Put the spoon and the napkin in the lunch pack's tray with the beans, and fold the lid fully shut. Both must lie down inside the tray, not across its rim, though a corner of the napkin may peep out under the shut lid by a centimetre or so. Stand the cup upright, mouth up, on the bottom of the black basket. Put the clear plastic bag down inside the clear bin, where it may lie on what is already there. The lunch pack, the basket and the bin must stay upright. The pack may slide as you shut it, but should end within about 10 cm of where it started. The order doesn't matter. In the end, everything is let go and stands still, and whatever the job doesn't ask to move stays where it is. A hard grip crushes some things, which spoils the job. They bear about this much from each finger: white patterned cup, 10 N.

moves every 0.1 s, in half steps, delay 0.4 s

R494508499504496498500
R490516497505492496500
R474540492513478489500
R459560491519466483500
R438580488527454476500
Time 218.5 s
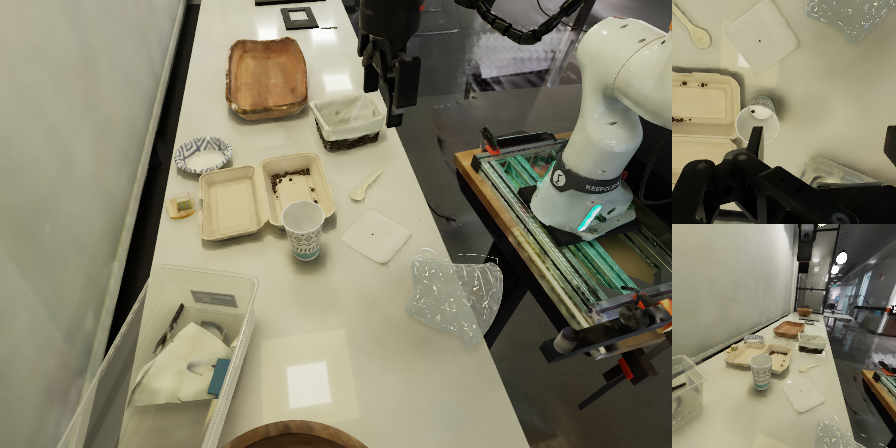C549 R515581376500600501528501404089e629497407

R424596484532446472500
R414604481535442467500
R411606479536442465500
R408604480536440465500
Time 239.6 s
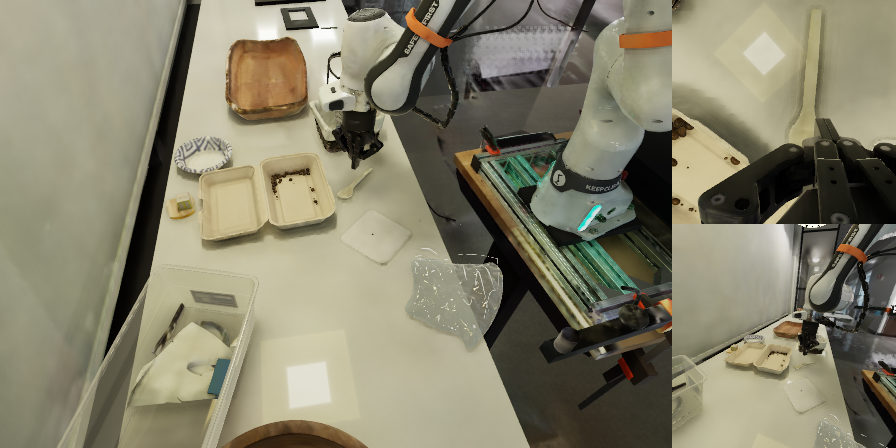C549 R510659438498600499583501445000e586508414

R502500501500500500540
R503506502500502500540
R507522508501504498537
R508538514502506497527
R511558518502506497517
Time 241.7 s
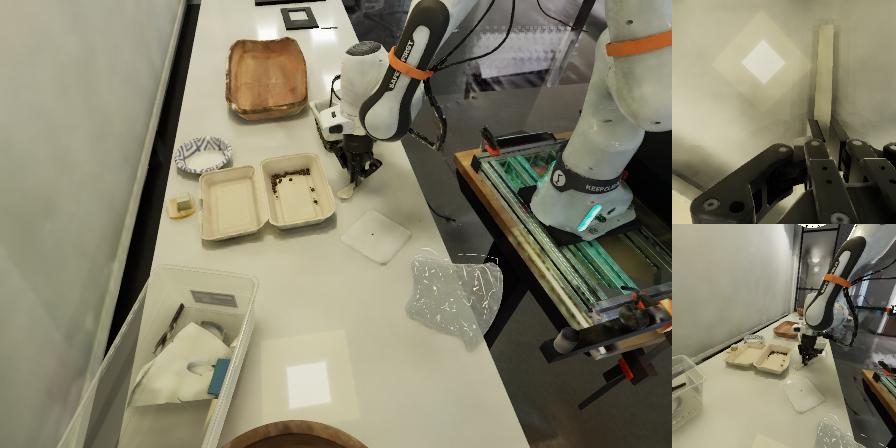C549 R511675441500600500581500441012e574517416

R502506501
R502506501
R502506501
R502494501
R502484501
R500452500
R498418499
R487392495
R481374489
R483390486
R488412484
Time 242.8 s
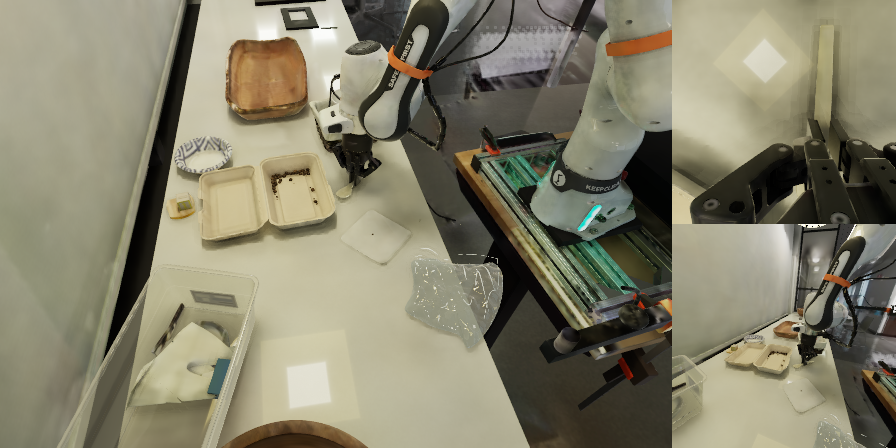C549 R510673441498600500581501441012e575516416

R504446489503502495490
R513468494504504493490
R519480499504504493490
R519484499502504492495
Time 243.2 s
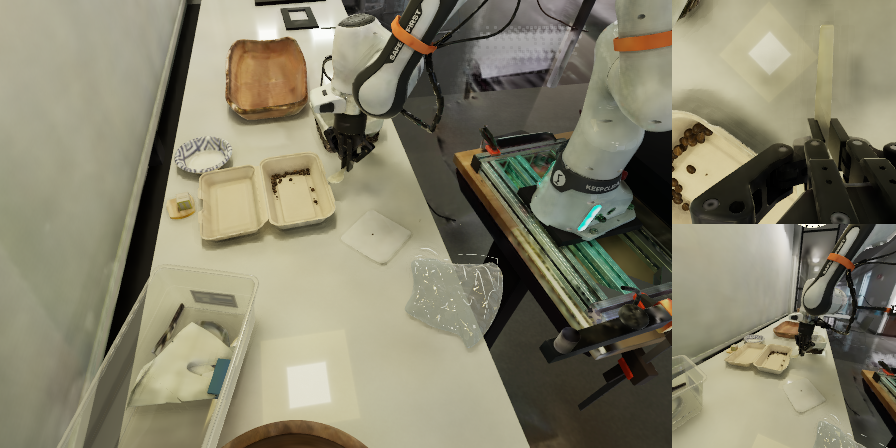C549 R504659440497600499582502443012e581511415

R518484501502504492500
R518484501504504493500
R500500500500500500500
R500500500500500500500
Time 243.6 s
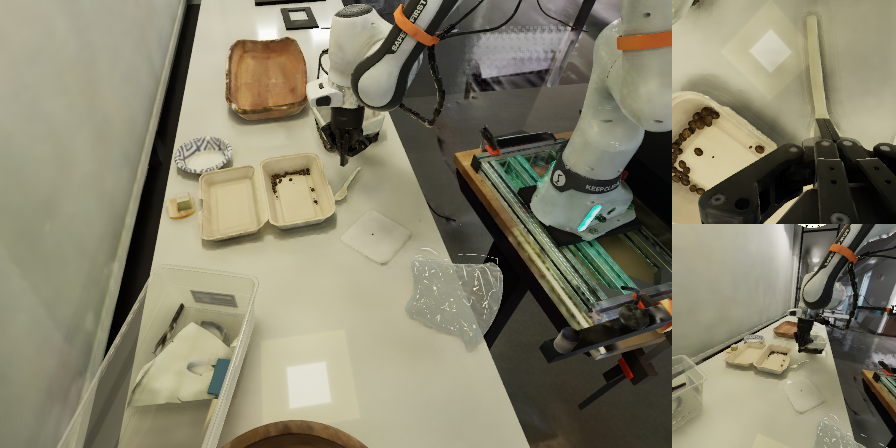C549 R504657439497600499582502443001e583510414

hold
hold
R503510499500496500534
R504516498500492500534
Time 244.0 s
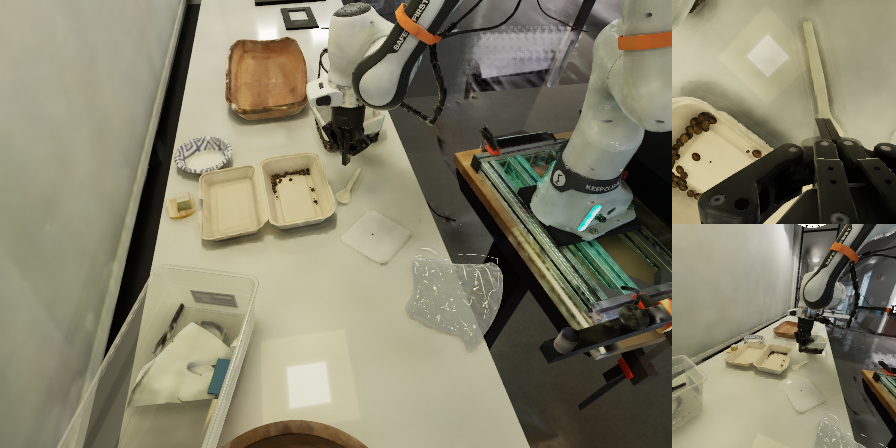C549 R505657439499600500582501442001e584509414

R507532495500482500531
R511548493500470500521
R514568492500462500511
R514580492500456500500
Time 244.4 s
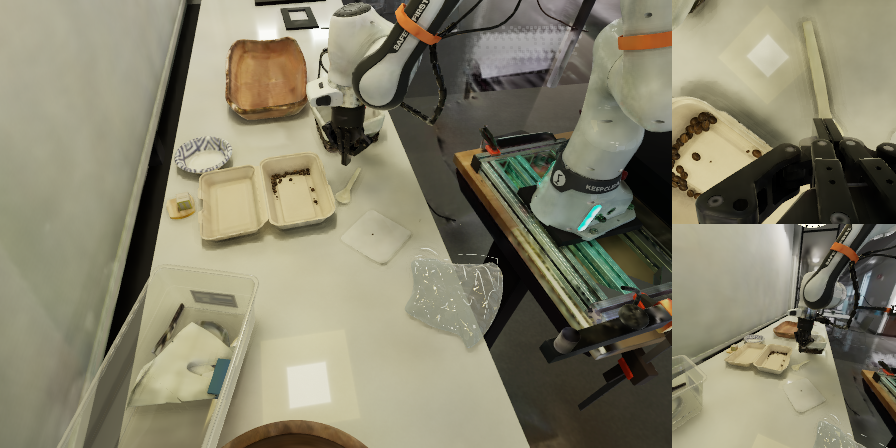C549 R505657439499600500582501442009e583510414

R509584496500468500500
R504584500501480503500
R498568503501488503500
R493554505500492504500
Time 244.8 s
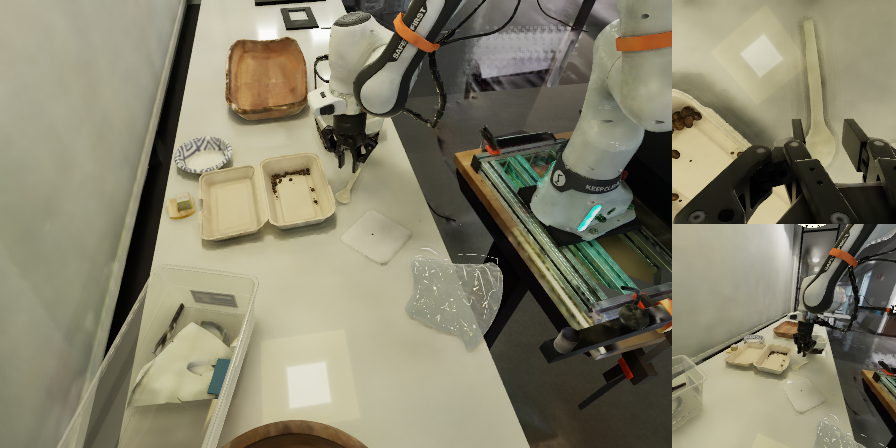C549 R506662438501600499588499453035e581511414

R488540505500494504500
R485532505500494504500
R485526503500496504500
R487522502500496504500
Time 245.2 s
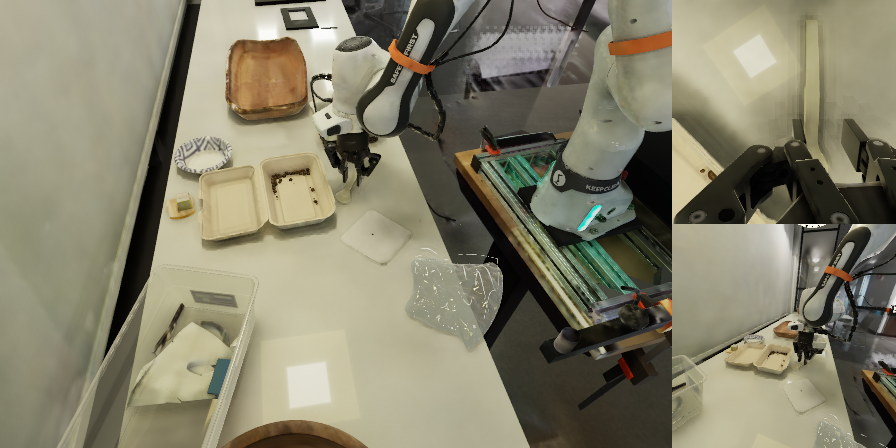C549 R509673437502600500592498462035e575516415

R487518502499496506466
R487516502499496506466
R489514503500496504470
R489512503498496503480
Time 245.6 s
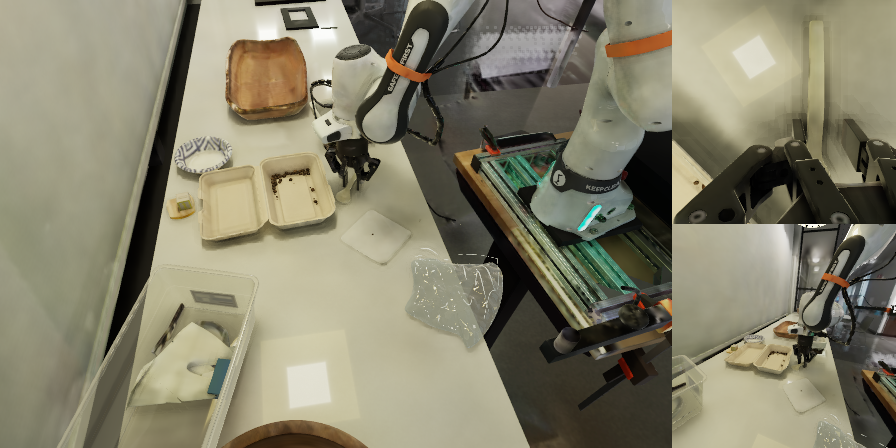C549 R509675438502600500593498462035e572518416

R489512503498496503489
R492512502498496503489
R495512501499498502489
R497512501
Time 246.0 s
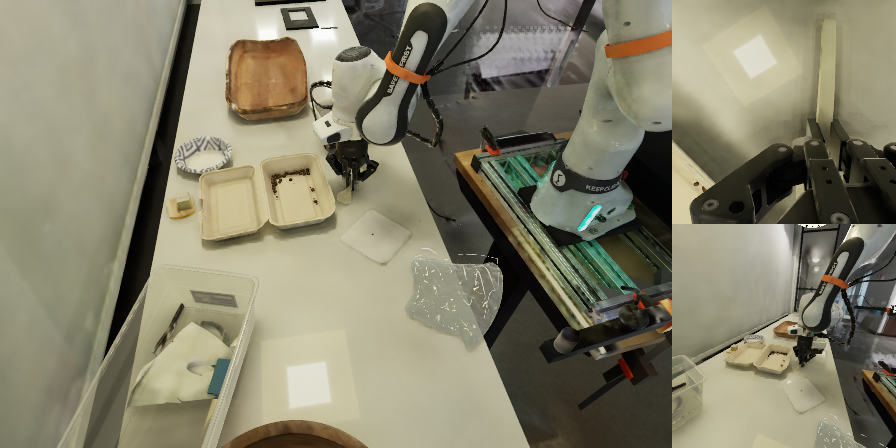C549 R508676438502600500593498462012e572519416

R500512500
R501512498
R501512498
R501512498
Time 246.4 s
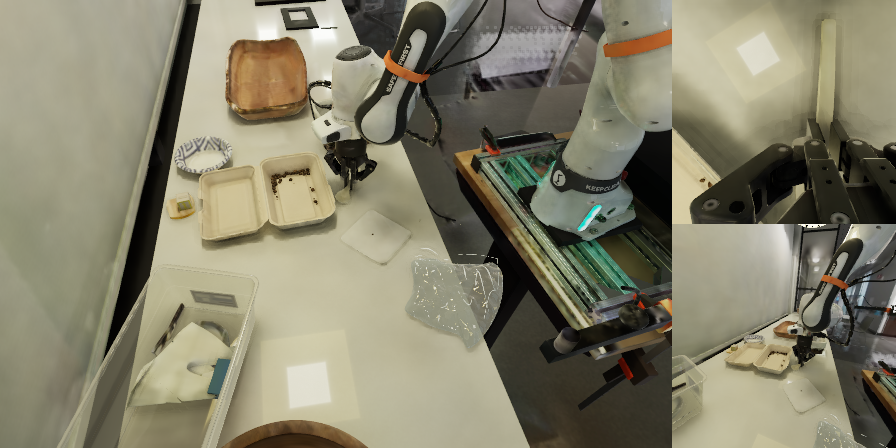C549 R507676438500600500593500464012e572519417

R501512498
R501512498
R501512498
R501512498
R501510498
R501510498
R501512498
R501510498
R501508498
R501502498
R501496498
R501490498
R503486499
R503484499
R503482499
R503482499
R504482498
R505482499
R505484499
R506484497
R506484497
R506484497
R508484498
R508488498
R510494499
R510498499
R509502500
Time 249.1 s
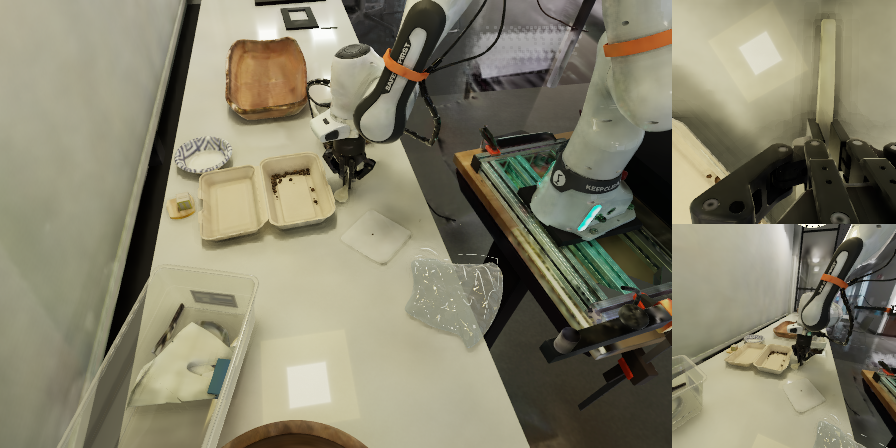C549 R506674438500600500593500464012e572518417

R505502499
hold
hold
hold
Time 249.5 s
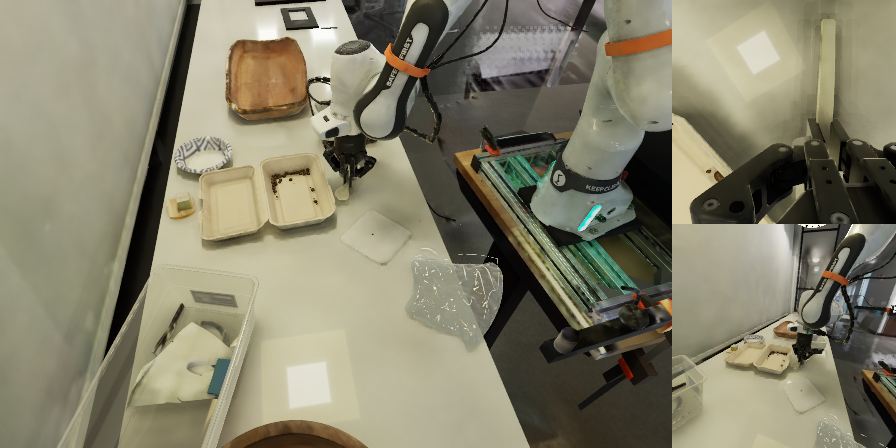C549 R507673438500600499593499464012e573517417

hold
hold
hold
R497492501
